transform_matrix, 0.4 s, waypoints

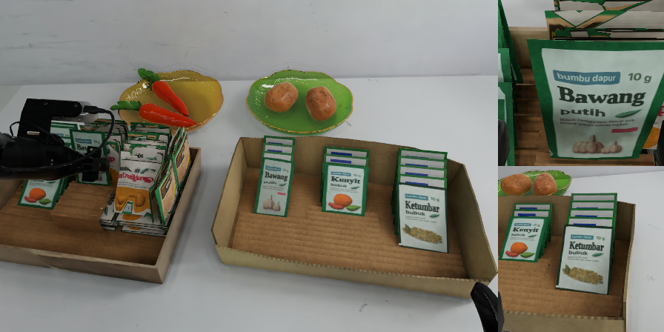R 178 -280 140, 96 7 -27, 5 -100 -8, 100. L 443 321 99, 67 -10 -73, -15 -99 0, 84. Camera 6 22 530, 70 1 -72, -1 -100 -2
right matrix: 0.270 0.048 0.962 0.178 -0.060 -0.996 0.067 -0.280 0.961 -0.076 -0.266 0.140; gripper: 0.100
left matrix: 0.726 -0.151 0.671 0.443 -0.110 -0.989 -0.103 0.321 0.678 0.001 -0.735 0.099; gripper: 0.084

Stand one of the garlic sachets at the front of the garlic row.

left matrix: 0.732 -0.156 0.663 0.445 -0.114 -0.988 -0.106 0.316 0.672 0.002 -0.741 0.085
